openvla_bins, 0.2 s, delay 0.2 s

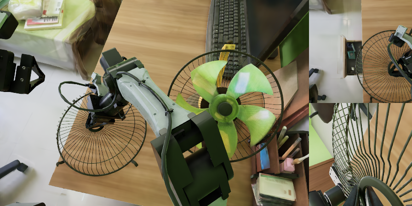R -182 59 617, -68 56 47, 64 14 76, 9. L -279 -60 436, 8 -1 100, 98 17 -8, 98. Camera 674, 0 -47 -88

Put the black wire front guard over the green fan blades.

128 126 124 129 128 128 0 128 128 128 128 128 128 255
